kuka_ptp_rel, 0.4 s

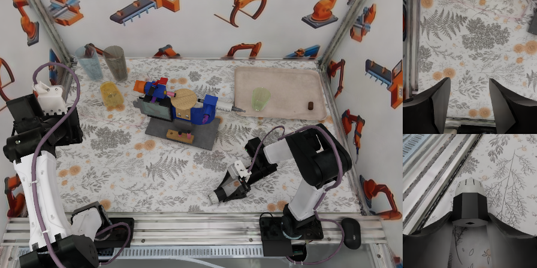R joints 23 101 30 -28 -74 -98, 117 -89 26, -41 87 -27, 91 43 0, 43. L joints 23 54 61 -53 12 14, 237 376 234, 71 6 -71, 9 -100 0, 51. Camera -172 7 954, 49 -2 -87, -1 -100 2

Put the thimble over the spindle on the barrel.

R: PTP_REL {A1 -0.86, A2 -12.86, A3 0.64, A4 -10.51, A5 0.40, A6 9.81}
R: GRIP(0.0)
L: GRIP(52.3)
